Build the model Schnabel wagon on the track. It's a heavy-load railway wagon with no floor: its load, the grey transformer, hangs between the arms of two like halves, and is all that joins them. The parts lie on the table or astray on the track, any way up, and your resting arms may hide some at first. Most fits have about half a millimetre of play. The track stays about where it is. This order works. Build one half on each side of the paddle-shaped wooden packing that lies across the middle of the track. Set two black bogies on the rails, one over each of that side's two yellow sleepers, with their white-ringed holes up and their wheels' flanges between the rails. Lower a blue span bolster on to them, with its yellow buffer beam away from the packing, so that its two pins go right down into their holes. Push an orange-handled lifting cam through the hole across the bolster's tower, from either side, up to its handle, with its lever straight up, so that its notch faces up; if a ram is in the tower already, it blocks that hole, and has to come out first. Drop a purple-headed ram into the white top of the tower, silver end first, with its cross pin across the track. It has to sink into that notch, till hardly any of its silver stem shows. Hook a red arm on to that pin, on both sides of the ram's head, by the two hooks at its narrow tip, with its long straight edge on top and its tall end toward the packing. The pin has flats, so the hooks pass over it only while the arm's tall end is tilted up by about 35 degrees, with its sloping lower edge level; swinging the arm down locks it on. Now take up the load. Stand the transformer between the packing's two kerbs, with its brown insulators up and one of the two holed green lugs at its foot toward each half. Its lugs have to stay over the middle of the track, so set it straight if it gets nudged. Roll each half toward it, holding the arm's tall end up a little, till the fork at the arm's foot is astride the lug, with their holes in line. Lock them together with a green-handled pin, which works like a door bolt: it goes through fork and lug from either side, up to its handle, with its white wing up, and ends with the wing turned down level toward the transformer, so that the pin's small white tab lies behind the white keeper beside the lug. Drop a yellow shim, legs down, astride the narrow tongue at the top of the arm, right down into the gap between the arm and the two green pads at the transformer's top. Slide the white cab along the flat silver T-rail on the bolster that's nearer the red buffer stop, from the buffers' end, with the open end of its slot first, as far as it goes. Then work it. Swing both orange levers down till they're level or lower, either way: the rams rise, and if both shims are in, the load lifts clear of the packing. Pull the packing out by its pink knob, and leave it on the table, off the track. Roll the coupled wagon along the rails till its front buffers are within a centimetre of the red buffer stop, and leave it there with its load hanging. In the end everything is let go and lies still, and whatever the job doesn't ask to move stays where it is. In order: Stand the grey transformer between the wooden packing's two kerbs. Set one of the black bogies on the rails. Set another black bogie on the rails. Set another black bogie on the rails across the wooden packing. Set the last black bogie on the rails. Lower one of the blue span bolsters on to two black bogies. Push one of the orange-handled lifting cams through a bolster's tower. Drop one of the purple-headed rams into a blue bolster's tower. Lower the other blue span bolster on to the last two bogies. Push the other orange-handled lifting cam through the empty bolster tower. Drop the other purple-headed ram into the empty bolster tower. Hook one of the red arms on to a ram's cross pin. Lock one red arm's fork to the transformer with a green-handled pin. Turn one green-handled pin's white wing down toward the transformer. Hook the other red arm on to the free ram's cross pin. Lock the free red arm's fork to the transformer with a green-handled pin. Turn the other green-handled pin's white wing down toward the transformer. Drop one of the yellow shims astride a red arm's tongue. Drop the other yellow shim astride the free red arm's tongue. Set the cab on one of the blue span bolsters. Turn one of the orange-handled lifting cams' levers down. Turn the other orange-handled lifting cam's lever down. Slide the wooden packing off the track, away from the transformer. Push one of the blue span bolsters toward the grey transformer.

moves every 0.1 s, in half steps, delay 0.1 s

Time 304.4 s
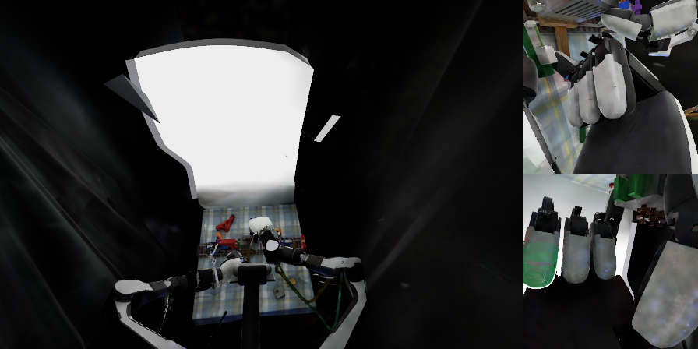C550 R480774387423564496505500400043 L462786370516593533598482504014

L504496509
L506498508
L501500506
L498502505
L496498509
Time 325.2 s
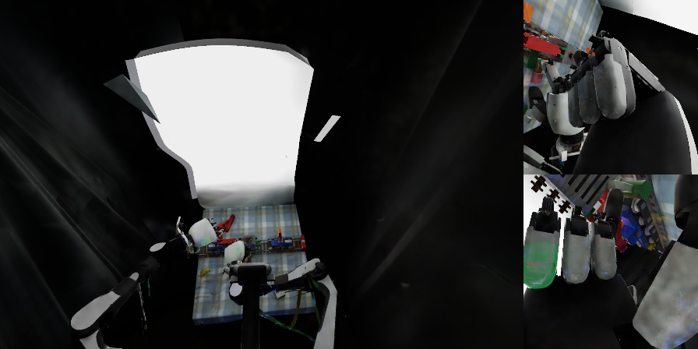C550 R469783368468593518521526406054 L437756382533594503581471551090

R513512498
R511514499
R511514499
R508512498
R505506497
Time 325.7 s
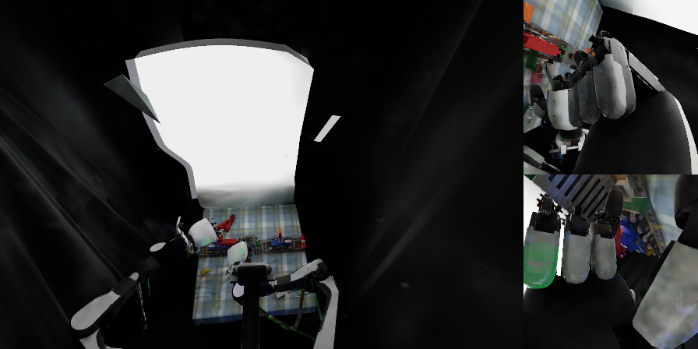C550 R471785368468593518521526406055 L437756382533594503581471551090

R503506496
R504506498
R503506496
R503506496
R503506496
R504506498
R503504496
R503504496
R503504496
R504504498
R504504498
R502504499
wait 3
R490474489 L487464513506488495500
R478446482 L473428527510476488500
R493446463 L478432538504472487493
R508452453508496503500 L487458542499472489493
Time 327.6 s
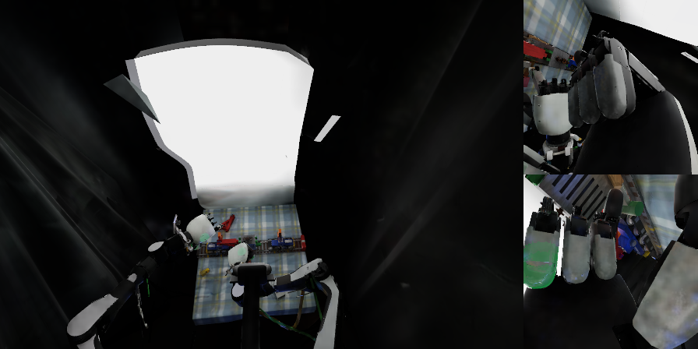C550 R471782363470594515520522404055 L435747385538592509573464559090

R522464454508496503500 L499480538496476491495
R534476452505500502500 L510492533493480490493
R538478450506500504500 L513498531491480491494
R539480447506498504500 L513502531489480492500
R523482466506496504500 L511500521493486495500
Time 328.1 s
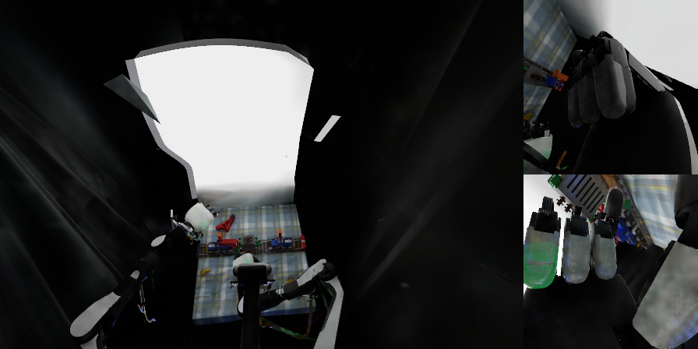C550 R480780349470594515520522405055 L436744393543590511557464574083

R506482490506498504500 L512506525489482496495
R492480506509498504500 L516512532483474493495
R489480510509498504500 L518518540483468493492
R489482510506498504500 L522520540483468493494
R488482508506498504500 L521526538481468494493
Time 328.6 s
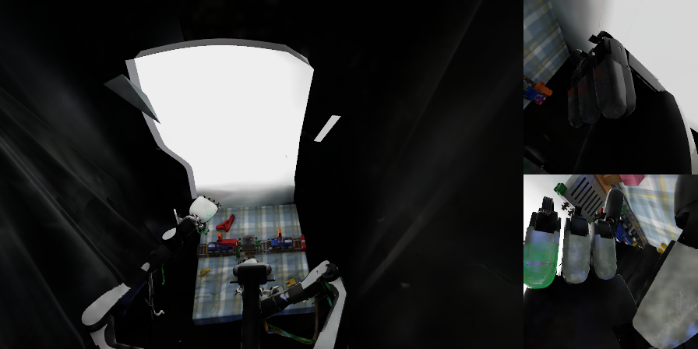C550 R483780347470594515521522405055 L438747400547588509536472589075

R488480508507498505500 L521530537482468496495
R490486507506498504500 L518536531482466496494
R494492505 L515540530484466499495
R497496504 L512546530483466502500
R498496501 L512550528483464502500
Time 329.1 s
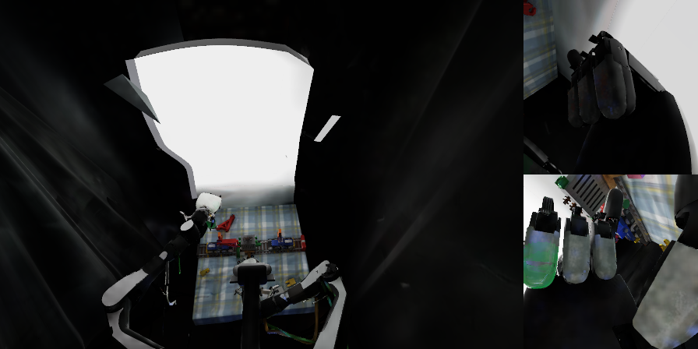C550 R482778348469593518521525405055 L440755408547588510508484598068

L507556523484464504500
L506562521485464505500
L498572519487466509500
L496572515487470511500
L497556508491480509500
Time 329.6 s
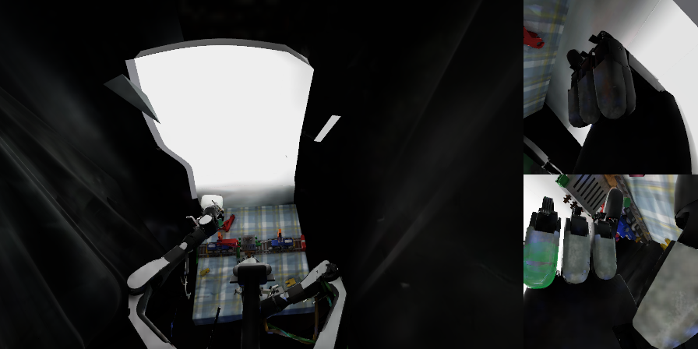C550 R481778348469593518521525406055 L440769413540591513478495597068

L495544503492486506500
L492540502495490507500
L487538500495490507500
L490534498496492506500
L493526499496494504500
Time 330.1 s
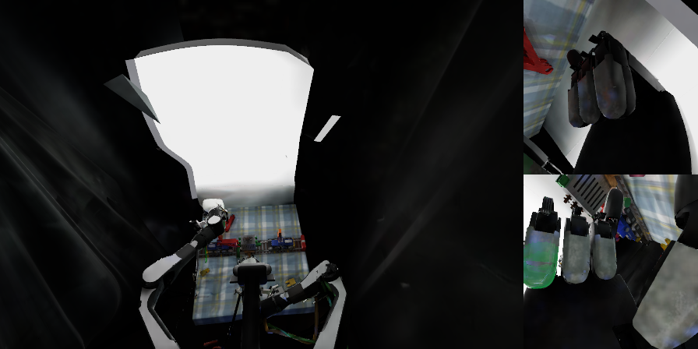C550 R481778348469593518521525406055 L438777414535593513469498595068

L493522499496496504500
L494518501
L493520499497496504500
L493520499497496504500
L493518499497496504500
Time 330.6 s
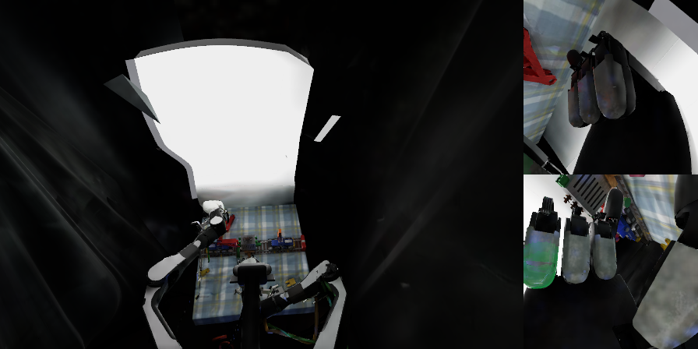C550 R481778348469593518521525406055 L437781414532594512466499594068

L495512498
L496506497
L497504499
L497504499
L497504499
L497504499
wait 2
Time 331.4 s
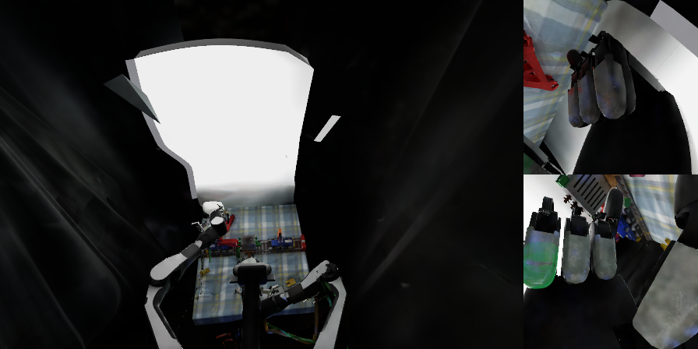C550 R481778348469593518521525406055 L436783414531594512465500594068

hold
hold
L502508499500500500482
L502516499500500500482
L502526499500500500474
L503528501500500500483
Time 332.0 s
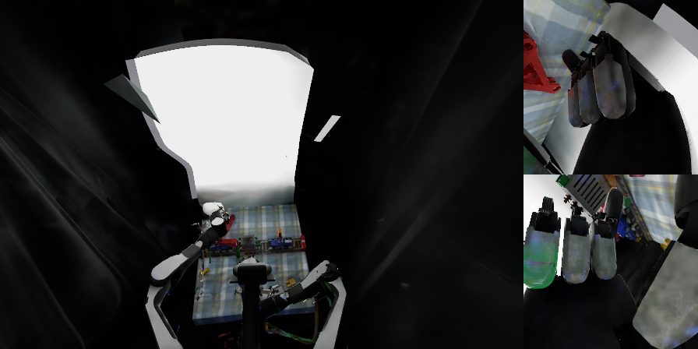C550 R481778348469593518521525406055 L436785414532594512465500594047

L502526499498500501490
L503518501
L503514501500500500495
L504514500500500500495
L504516500
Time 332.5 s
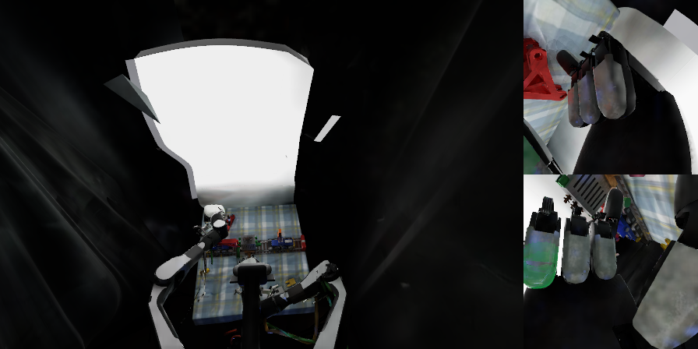C550 R481778348469593518521525406055 L437790414531594512464500593036

L505516502
L504514503
L503508501
L500504500
hold
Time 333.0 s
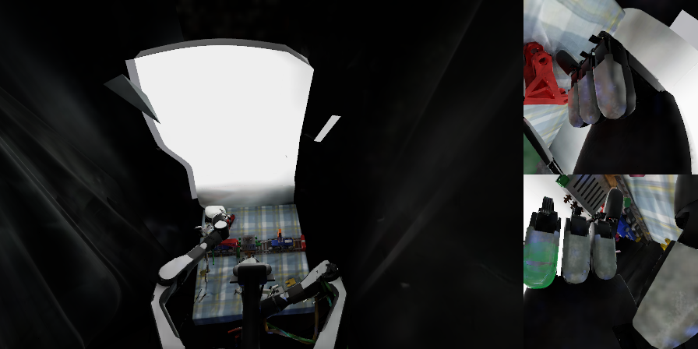C550 R481778348469593518521525406055 L437792414531594512464500593035

hold
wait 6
L501502497500500500473
L501502497500500500473
L502500499500500500482
L501498502500500500495
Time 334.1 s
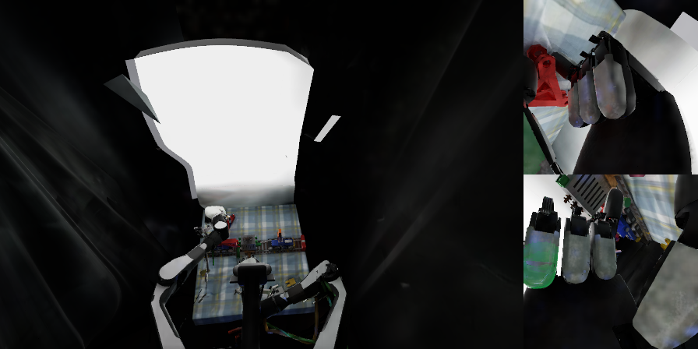C550 R481778348469593518521525406055 L437793414531594512464500593015

L501498502500500500495
L503498501501500497495
L503498501
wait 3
L501486502
L502476499
L501454502
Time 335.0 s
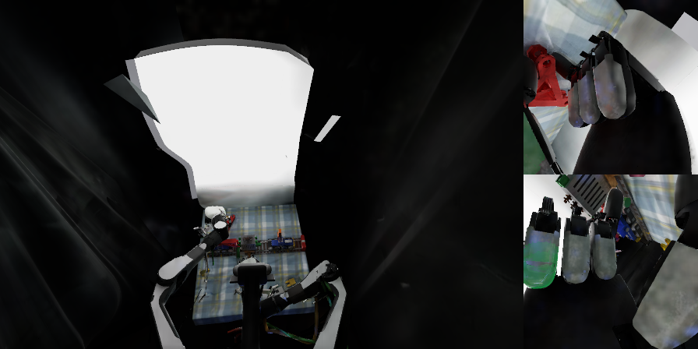C550 R481778348469593518521525406055 L438792413533594511465502594015

L496436504
L492426506
L491426504
L493452504
L495478503
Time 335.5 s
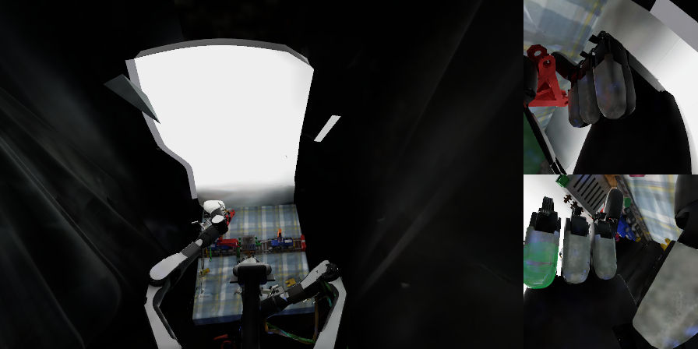C550 R481778348469593518521525406055 L438778414533594512465501594015

L494494501
L496498500
L495498503
L494498501
L496498500
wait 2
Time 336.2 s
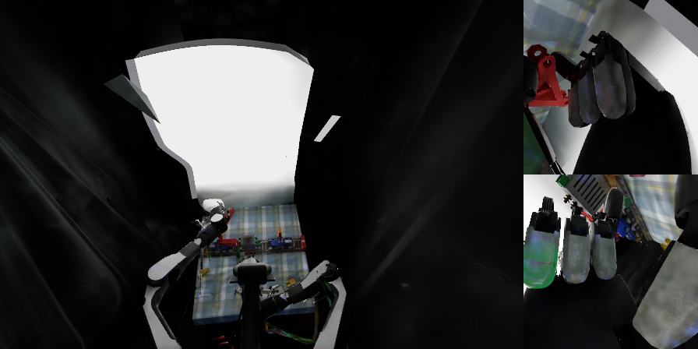C550 R481778348469593518521525406055 L438777414533594512465501593015

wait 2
R501470502500496504500
R503440505501492506500
R505420511505490506500
R509444509504494504500
R512446510500490500505
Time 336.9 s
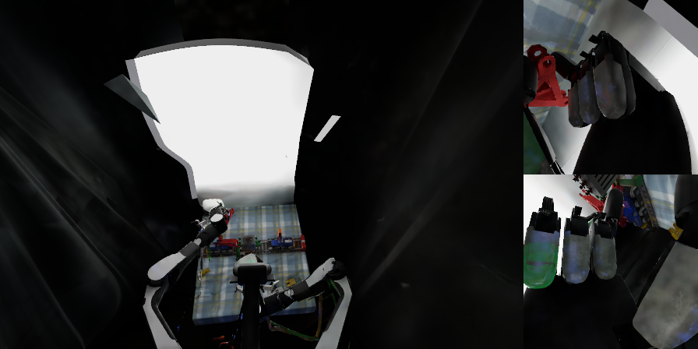C550 R481766349464591518526528408055 L438777414532594512465500594015

R514436511496484497505
R516420519496482497505
R514448515499490498505
R518448518493484499506 L508456494496502497490
R521440521486472494506 L516410487493504495490
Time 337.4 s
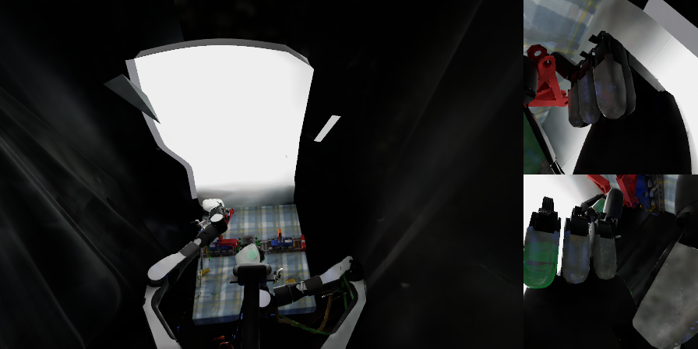C550 R483754350467594507541521411056 L438776412531594509465503594015

R524432530488472504507 L527396487491506487490
R529444535489480510507 L530410483489508483490
R530462530487484511506 L526430480487510484490
R528464529487484520507 L530438476481512480490
R527462531487482527506 L537438475479514477490
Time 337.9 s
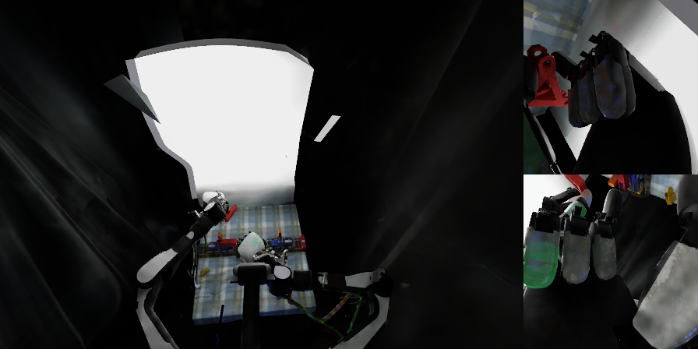C550 R486742355463592490561516422059 L444757407541591493476518595015

R532468533487484533507 L540446473478514473490
R536474536487488538506 L540454473477514476490
R538480535493494539507 L541462471474514475490
R536480536495498543506 L544466471474516475490
R538486535500502540507 L546472471476516474490
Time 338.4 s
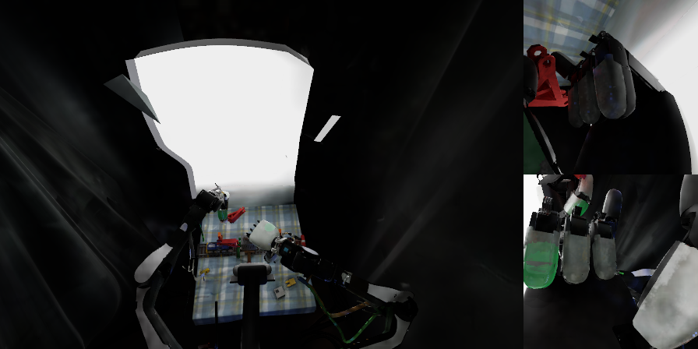C550 R491735361441578478566530431062 L454747398556576467496542591015

R538486535500508545506 L546476471477516476490
R541490538506516539506 L547482465475516477490
R541494538509522536505 L551486463473516478490
R543496541504528534505 L555488459473516478490
R544500543505528524500 L554490460474514479490
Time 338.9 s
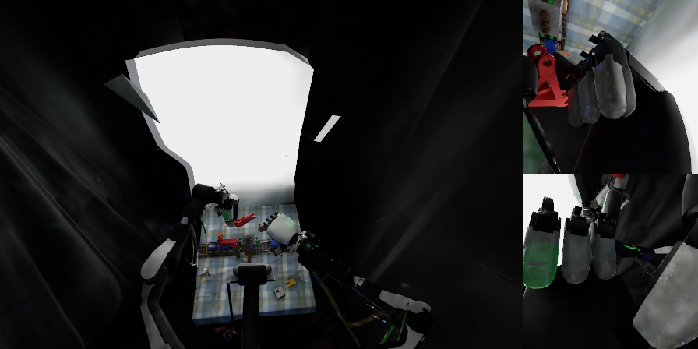C550 R499732369417555489544552426064 L465743389562555444519559578015

R532500533504520513500 L538496472482510487490
R516502514501508506500 L531500478489506492490
R504502504 L531500478493506495490
L529500477495506494490
L527500478496504496490
